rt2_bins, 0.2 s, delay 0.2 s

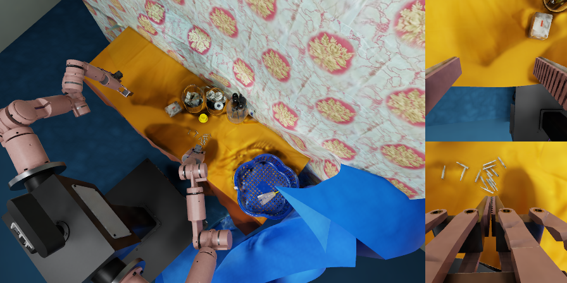R 470 17 56, 45 25 -86, 45 -89 -2, 3. L 396 439 220, 30 -1 -95, 2 -100 1, 81. Camera 295 -259 1365, 18 19 -96, 73 -69 0

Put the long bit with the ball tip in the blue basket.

0 155 101 147 137 124 107 255 128 128 128 128 128 128 0
